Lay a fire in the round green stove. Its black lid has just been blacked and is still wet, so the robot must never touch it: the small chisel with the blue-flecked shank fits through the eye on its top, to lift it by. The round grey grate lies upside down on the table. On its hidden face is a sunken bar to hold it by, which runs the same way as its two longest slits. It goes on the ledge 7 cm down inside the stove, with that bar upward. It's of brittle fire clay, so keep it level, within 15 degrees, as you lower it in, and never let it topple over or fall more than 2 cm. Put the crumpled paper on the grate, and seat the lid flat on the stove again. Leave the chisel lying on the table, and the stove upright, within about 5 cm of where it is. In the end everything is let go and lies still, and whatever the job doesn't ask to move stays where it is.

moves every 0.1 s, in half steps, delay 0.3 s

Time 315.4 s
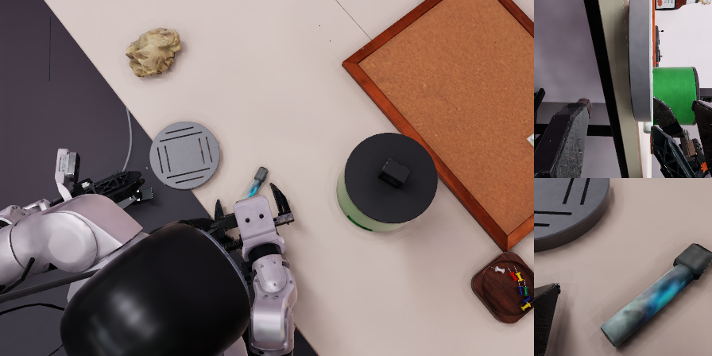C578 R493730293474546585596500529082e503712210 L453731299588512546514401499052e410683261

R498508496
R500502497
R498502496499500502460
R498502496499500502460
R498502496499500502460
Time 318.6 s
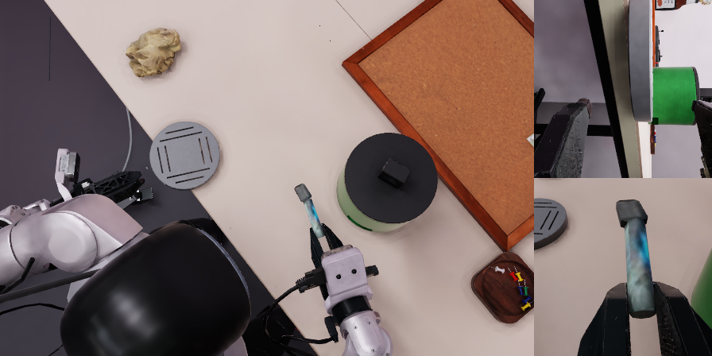C578 R521706275471534590595502530013e516706198 L453731299588512546514401499052e410683261

R536484492496530499490
R536484495494536498490
R528488496497528498490
R524492498497530498490e509502519
R524494501494536498490e520492510
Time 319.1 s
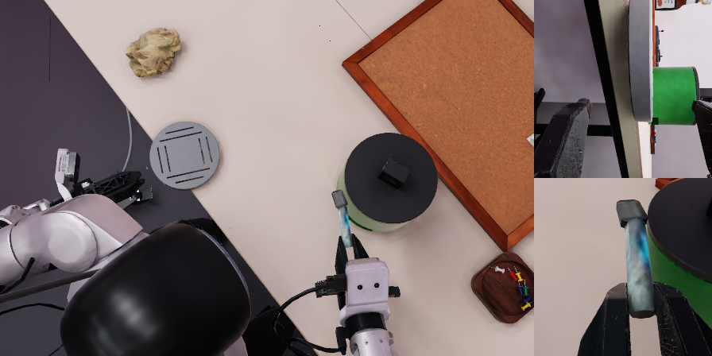C578 R530703272492537592600502508013e517706199 L453731299588512546514401499052e410683261

R518492506494540501490
R508494506493540502490
R504498508493540502490
R502500507492538501490
R498502509492532504490
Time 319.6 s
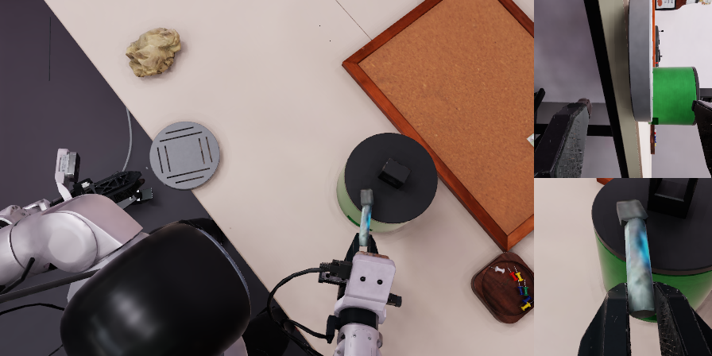C578 R535702273521542588597501476013e519706205 L453731299588512546514401499052e410683261

R498500513496530505490
R500500510496524505490e522486501
R501500508498518503490e524486498
R502498504500510503490
R501496506503506502490
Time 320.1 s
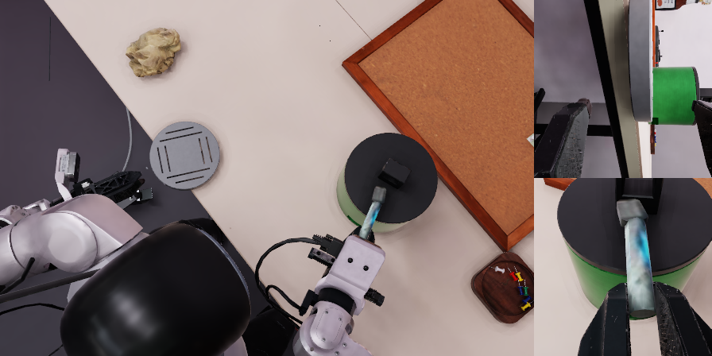C578 R536702274542546578588499453013e521706211 L453731299588512546514401499052e410683261

R509494502503506500490
R509494502
R509492502
R509492502
R509494502
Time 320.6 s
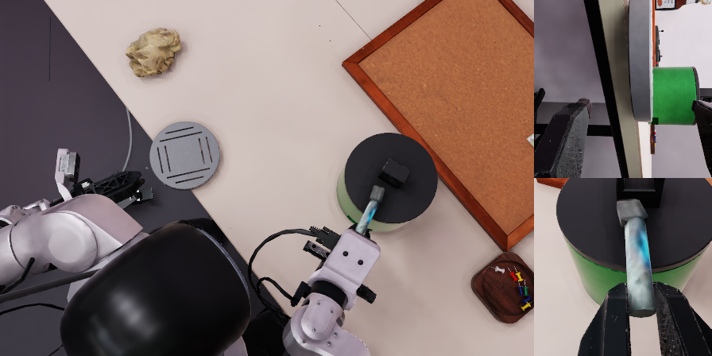C578 R535703274544548576587501450013e523705210 L453731299588512546514401499052e410683261

R508494503
R508494503
R509494502
R509494502
R509494502
R509494502
R509494502
R509494502
R509494502
R507494500
R504496501
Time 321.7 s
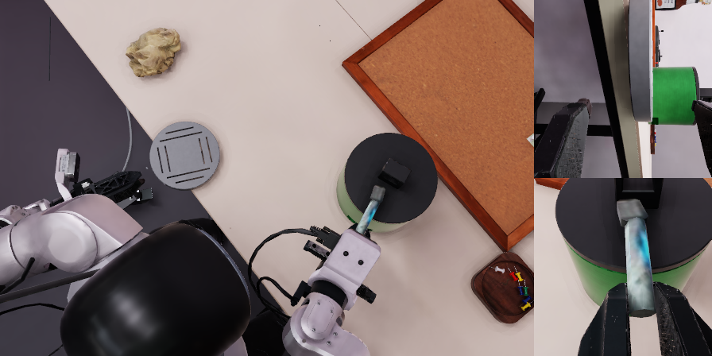C578 R535703274544548576586501449013e523705211 L453731299588512546514401499052e410683261

R503498500
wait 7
L514500511500500487500
L525502521498500476500
L523504517495500479500
L515502513495498486500
